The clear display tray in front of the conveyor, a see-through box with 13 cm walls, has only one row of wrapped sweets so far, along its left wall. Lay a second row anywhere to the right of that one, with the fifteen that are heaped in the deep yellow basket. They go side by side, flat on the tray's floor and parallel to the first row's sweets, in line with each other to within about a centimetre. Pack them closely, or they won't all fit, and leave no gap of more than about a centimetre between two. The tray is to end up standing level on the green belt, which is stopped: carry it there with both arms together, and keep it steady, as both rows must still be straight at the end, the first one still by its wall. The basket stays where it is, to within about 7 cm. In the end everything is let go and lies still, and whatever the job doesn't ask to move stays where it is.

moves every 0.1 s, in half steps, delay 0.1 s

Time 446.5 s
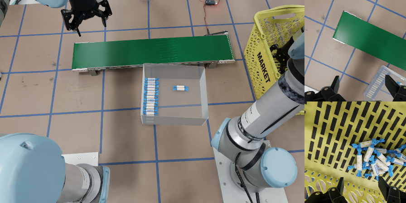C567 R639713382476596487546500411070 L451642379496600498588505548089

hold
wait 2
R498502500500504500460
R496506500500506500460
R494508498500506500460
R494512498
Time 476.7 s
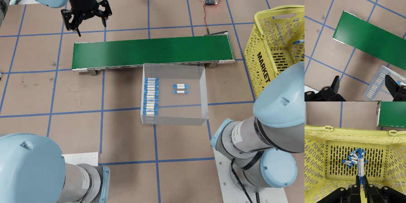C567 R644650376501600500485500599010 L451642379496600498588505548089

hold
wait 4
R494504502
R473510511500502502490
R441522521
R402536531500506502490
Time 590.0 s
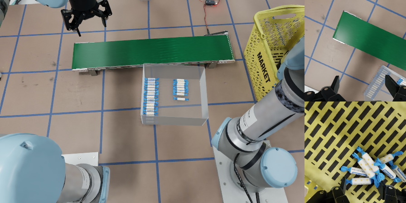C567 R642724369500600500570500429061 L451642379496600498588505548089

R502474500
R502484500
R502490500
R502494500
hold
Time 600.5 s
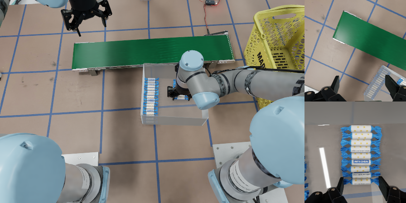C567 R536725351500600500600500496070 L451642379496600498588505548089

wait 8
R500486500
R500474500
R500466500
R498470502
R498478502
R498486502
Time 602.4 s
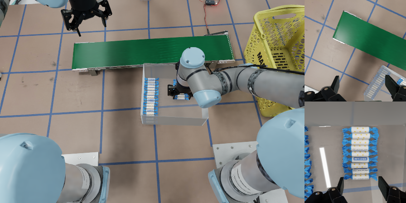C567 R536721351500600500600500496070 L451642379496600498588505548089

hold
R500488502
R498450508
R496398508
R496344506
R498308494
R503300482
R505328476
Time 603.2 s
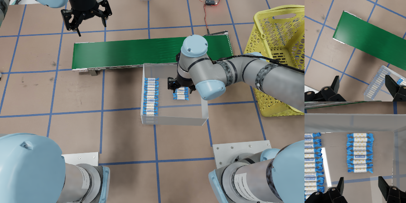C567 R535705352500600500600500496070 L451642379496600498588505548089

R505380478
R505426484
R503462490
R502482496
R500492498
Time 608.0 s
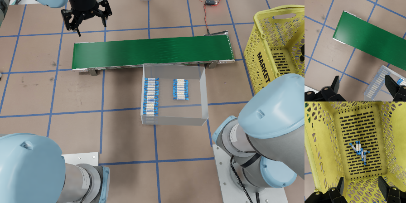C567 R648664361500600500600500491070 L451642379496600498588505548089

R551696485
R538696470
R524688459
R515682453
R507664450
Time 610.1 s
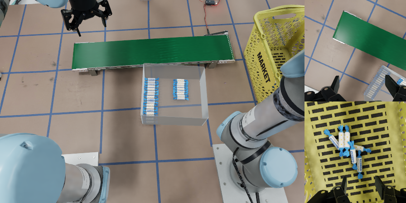C567 R657715353500600500600500491051 L451642379496600498588505548089

R502512500500500500482
R502520500
R500526500
R500530500
R500532500
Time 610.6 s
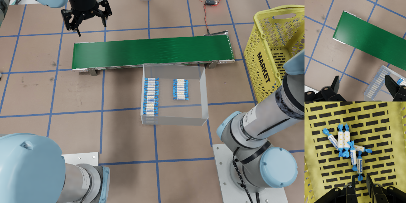C567 R657717353500600500600500491025 L451642379496600498588505548089

R500530500
R500528500
R500524500
R500522500
R502520500
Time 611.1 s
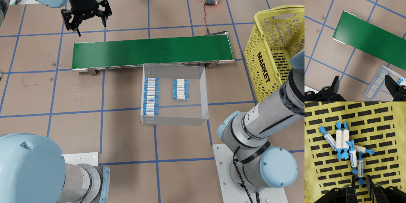C567 R657722353500600500600500491025 L451642379496600498588505548089

R502514500
R502510500
R500506500
R500502500500500500474
R500500500500500500474
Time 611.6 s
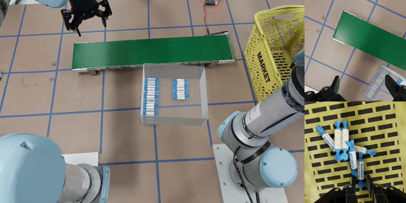C567 R657724353500600500600500491025 L451642379496600498588505548089

R500500500500500500474
hold
R500488500500500500485
R500476500500500500489
R500464500500500500489
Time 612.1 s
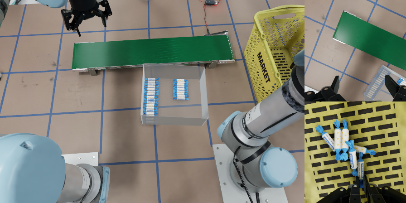C567 R657724353500600500600500491011 L451642379496600498588505548089

R502464500500500500489
R502472500
R502480500
R502488502
R502492502
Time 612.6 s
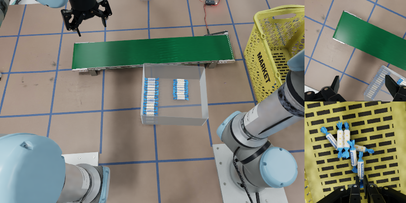C567 R657720352500600500600500491011 L451642379496600498588505548089

R502496502
R502496502
hold
hold
hold
hold
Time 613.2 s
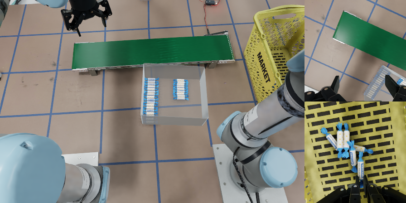C567 R657719353500600500600500491011 L451642379496600498588505548089

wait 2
R500494502
R503472510
R505438522
R504398536
R498356546
R485316549
R470284544
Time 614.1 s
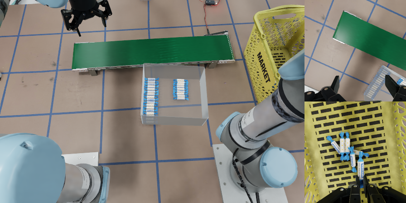C567 R657708357500600500600500491011 L451642379496600498588505548089

R452262533
R437252519
R424256504
R418276490
R423310482
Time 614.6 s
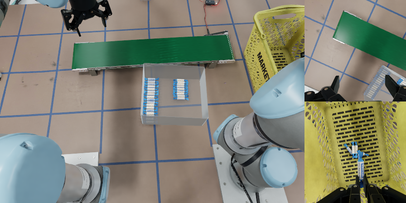C567 R651674362500600500600500491011 L451642379496600498588505548089

R437356481
R457406484
R475446489
R486472493
R494488496
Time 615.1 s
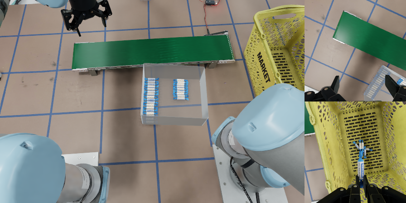C567 R642653359500600500600500491011 L451642379496600498588505548089

R498496498
hold
R502504500
R502504502
R502504502
R502504502
R502504502
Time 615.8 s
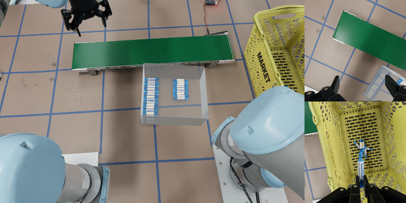C567 R641651359500600500600500491011 L451642379496600498588505548089

R500504500
hold
hold
hold
hold
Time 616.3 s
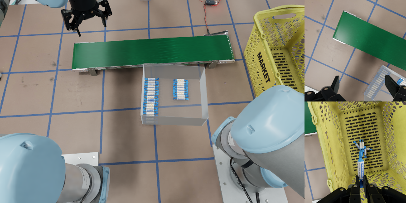C567 R642652359500600500600500491011 L451642379496600498588505548089

hold
R494502504500496500490
R473508515500486500490
R442520529500472500490
R401534545500454500490
R359548557500436500490
R317562560500420500490
R279572556500406500490
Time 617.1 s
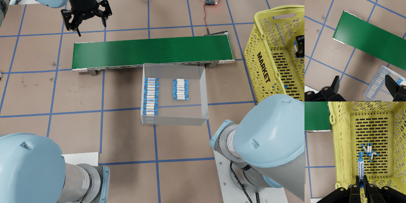C567 R631656364500600500600500508011 L451642379496600498588505548089

R245580542500394500490
R296564525500416500490
R279568508500410500490
R266572486500404500490
R240580462500394500490
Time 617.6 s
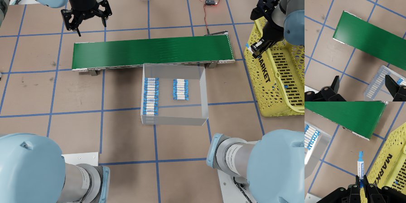C567 R598666370500600500584500554011 L451642379496600498588505548089

R292564463500414500490
R289566443500410500490
R292566423500410500490
R289568405500406500490
R298566391500408500490
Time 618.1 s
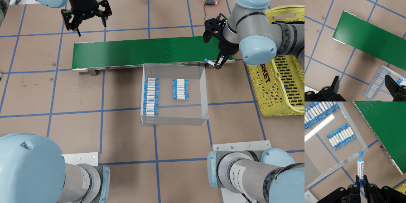C567 R564677364500600500549500587011 L451642379496600498588505548089

R322560390500416500490
R355550400500430500490
R396538420500448500490
R435524446500466500490
R464514468500480500490
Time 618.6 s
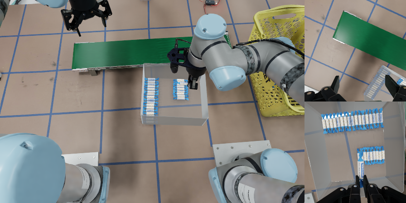C567 R539685349500600499511501599011 L451642379496600498588505548089

R481508485500490500490
R490504493
R496502498
hold
hold
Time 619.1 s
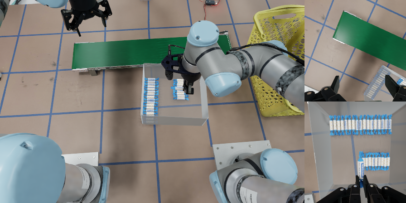C567 R535686346500600499504501600011 L451642379496600498588505548089

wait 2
R500514504
R497554510
R495604516
R497652516
R499680510
R504680500
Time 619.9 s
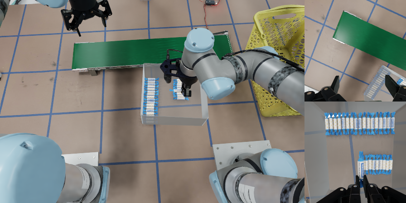C567 R535697347500600499504501600011 L451642379496600498588505548089

R506648492
R507602490
R504560492
R504532496
R502516498
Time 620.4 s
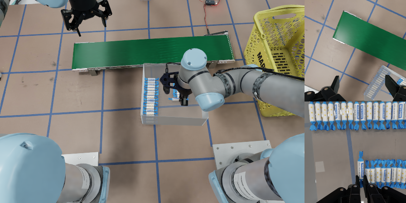C567 R535716347500600499504501600011 L451642379496600498588505548089

R502508500
hold
hold
hold
hold
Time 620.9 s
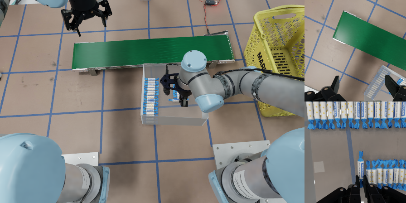C567 R535719347500600499504501600011 L451642379496600498588505548089

hold
R500510496
R499520490
R499530486
R499528488
R499526490
R498522494
R498516500
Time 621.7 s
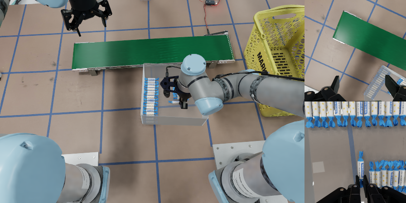C567 R536722346500600499504501600011 L451642379496600498588505548089

R498510508
R506506504
R514504503
R520500501
R524500497
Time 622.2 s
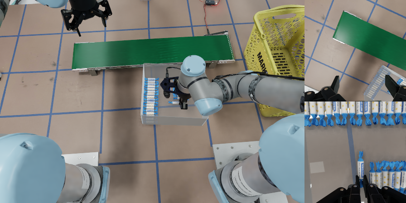C567 R536724346500600499504501600011 L451642379496600498588505548089

R524500495
R522498495
R522498495
R520498495
R516498497
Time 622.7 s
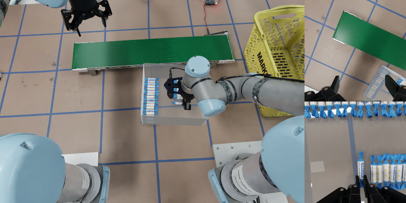C567 R540724345500600499504501600011 L451642379496600498588505548089

R510500499
R506500498
R502500500500500500514
R500498500500500500510
R500498500500500500510
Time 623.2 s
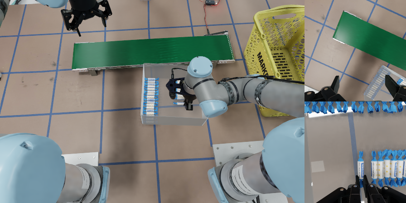C567 R541724345500600499504501600011 L451642379496600498588505548089

R500498500500500500510
R500486500500500500506
R500476500
R500466502
R500470502
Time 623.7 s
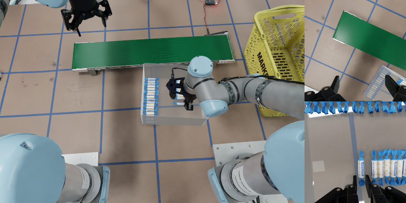C567 R541723345500600499504501600021 L451642379496600498588505548089

R500478502
R498488502
R498494502
hold
hold
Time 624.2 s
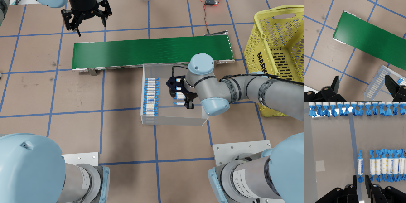C567 R541720345500600499504501600021 L451642379496600498588505548089

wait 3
R500488502
R497452510
R497402516
R497352516
R500316508
R504308496
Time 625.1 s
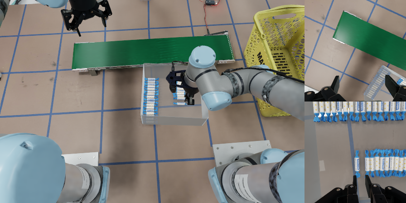C567 R541710347500600499504501600021 L451642379496600498588505548089

R507334490
R507382488
R505428490
R502462494
R502482496
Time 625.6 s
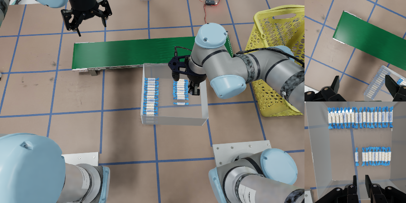C567 R541688346500600499504501600021 L451642379496600498588505548089

R502492498
hold
hold
hold
hold
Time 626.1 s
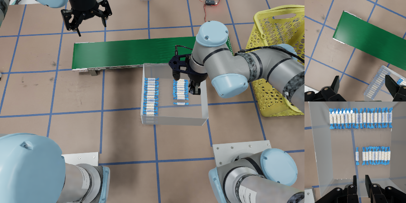C567 R541686345500600499504501600021 L451642379496600498588505548089

hold
R508498508500504500500
R528488530500516500500
R561474557500536500500
R605456590500560500500
R654440614500582500500
R703424629500602500500
R671438601500584500500
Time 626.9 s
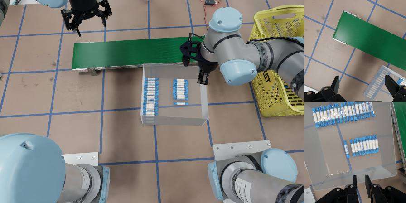C567 R553681355500600499526501597021 L451642379496600498588505548089

R703428595500596500500
R734420583500606500500
R693434560500586500500
R726426550500596500500
R747420531500604500500
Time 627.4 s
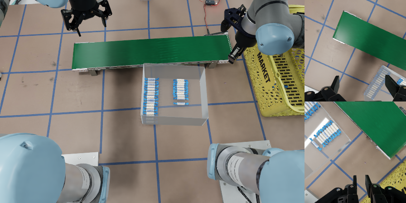C567 R584670370500600500570500572021 L451642379496600498588505548089

R697436519500584500500
R714430501500590500500
R715430483500590500500
R714428471500590500500
R694436464500582500500
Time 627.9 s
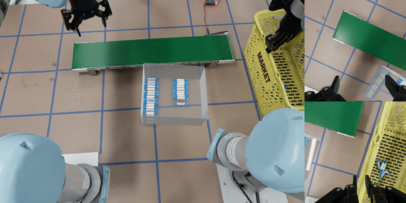C567 R617660373500600500595500532021 L451642379496600498588505548089

R650450466500564500500
R598466473500542500500
R557480483500524500500
R528490492500512500500
R514496497500506500500
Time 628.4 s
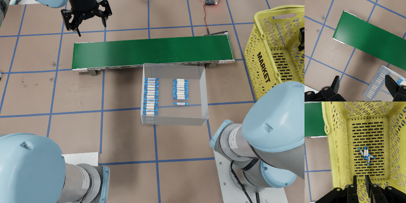C567 R638652368500600500600500501021 L451642379496600498588505548089

R506500498
hold
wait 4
R504510502
R518540509
R535584514502500500500
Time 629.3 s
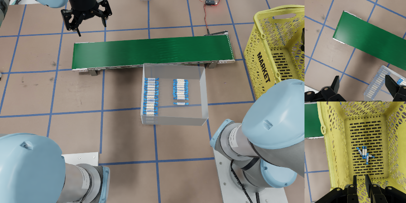C567 R639652368500600500600500499021 L451642379496600498588505548089

R555634515504500502500
R569680512506500502500
R574716502508500500500
R571738488508500500500
R560744471508500500500
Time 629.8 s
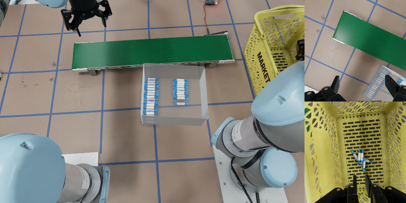C567 R647673370499600502600501499021 L451642379496600498588505548089

R544734458508500500500
R527710449508500500500
R513672449506500500500
R504626456
R500580470
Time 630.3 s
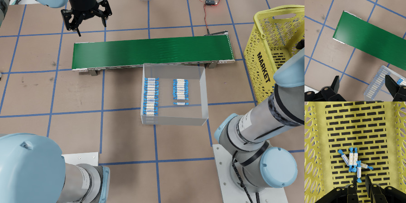C567 R654706365499600506600501499021 L451642379496600498588505548089

R499546482
R499524490
R498512494
R498506498
hold
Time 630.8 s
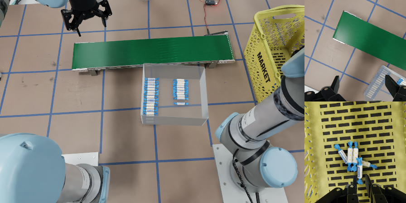C567 R654714362499600507600501499021 L451642379496600498588505548089

hold
hold
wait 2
R502508500500500500505
R502516502500502500505
R502526502500502498505
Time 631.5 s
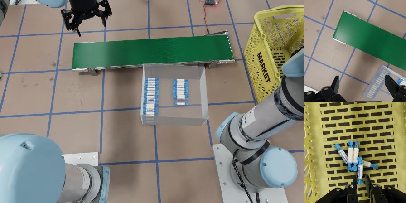C567 R654715362499600507600501499021 L451642379496600498588505548089

R502532502500502498505
R500534502
R500534502
R500532502
R500530502
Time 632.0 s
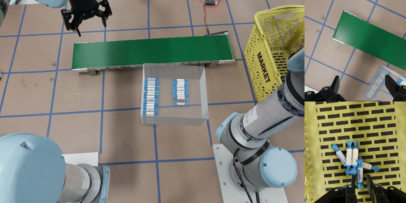C567 R654719362500600507600500498026 L451642379496600498588505548089

R500524502
R500522500
R500520500
R500514500
R500510500
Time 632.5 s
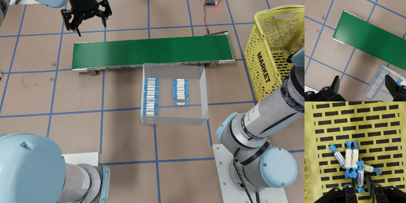C567 R654723362500600507600500498026 L451642379496600498588505548089

R500506500
R498504500500500500474
R498502500500500500474
R500500500500500500474
hold
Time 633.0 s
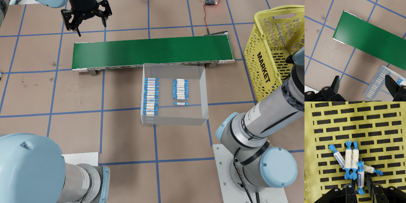C567 R654724362500600507600500498021 L451642379496600498588505548089

R500488498500500500485
R500476498500500500488
R500464496500500500488
R502464498500500500488
R502472500
